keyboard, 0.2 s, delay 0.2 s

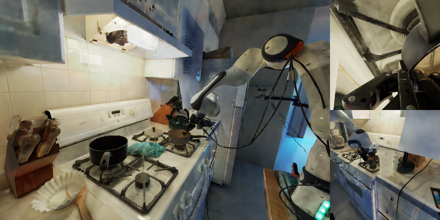R 169 353 918, -42 89 19, -69 -17 -71, 4. Camera 413, 1 20 98, 100 -6 0

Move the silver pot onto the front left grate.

> r16 x4
